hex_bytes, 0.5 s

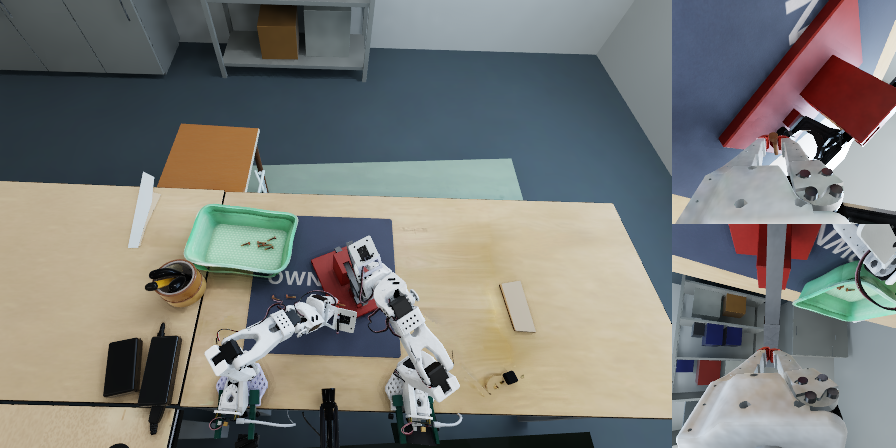R 54 672 305, -42 53 74, -86 2 -50, 0. L 18 813 275, 58 68 45, 15 -63 76, 8. Camera 871, 2 85 52, 100 -2 0

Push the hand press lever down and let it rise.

800800800800800800FFF7708488C26466F3AC4FFF
